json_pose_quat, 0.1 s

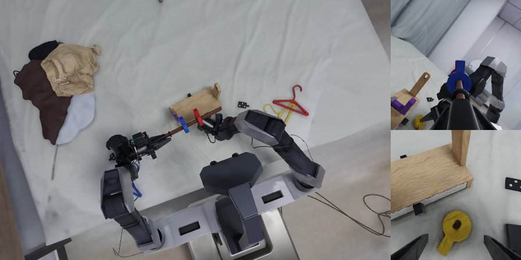R 336 -85 68, 34 -10 -94, -32 -95 -1, 69. L 324 143 299, 8 -99 -8, -76 -11 64, 20. Camera 173 82 1302, 14 -5 -99, -34 -94 0
{"right": {"position": [0.336, -0.085, 0.068], "rotation": [0.023, 0.970, -0.161, 0.178], "gripper": 0.069}, "left": {"position": [0.324, 0.143, 0.299], "rotation": [0.603, 0.676, -0.286, 0.312], "gripper": 0.020}}

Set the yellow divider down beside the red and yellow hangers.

{"right": {"position": [0.340, -0.088, 0.043], "rotation": [0.025, 0.971, -0.161, 0.174], "gripper": 0.070}, "left": {"gripper": 0.000}}
